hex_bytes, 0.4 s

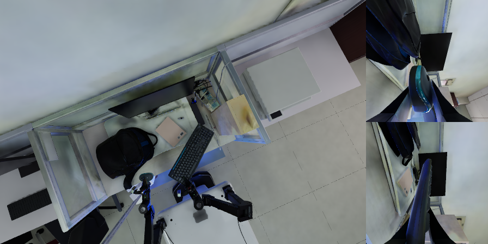R 9 1090 -290, -53 3 85, 1 -100 4, 13. L -272 1119 -299, -9 0 100, -1 -100 0, 36. Camera 1339, 0 100 9, 100 0 0

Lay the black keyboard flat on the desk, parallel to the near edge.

9447BE7AA84257982EFFF800800800800800800D33
